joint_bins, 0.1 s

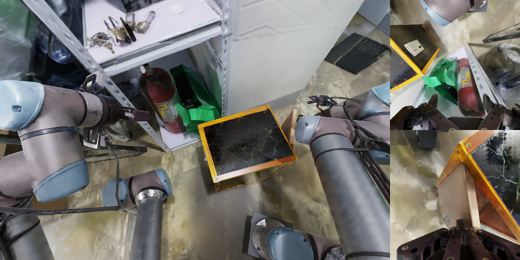R joints -87 -82 -122 -63 111 18, 414 -330 374, 4 35 -93, 23 91 35, 0. L joints -60 -34 -115 -96 75 29, 262 230 606, 49 -2 -87, 3 100 -1, 88. Camera 58 -90 1048, 37 23 -90, 26 -96 -14

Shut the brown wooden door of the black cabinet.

130 126 129 128 130 127 0 128 128 128 128 128 128 255
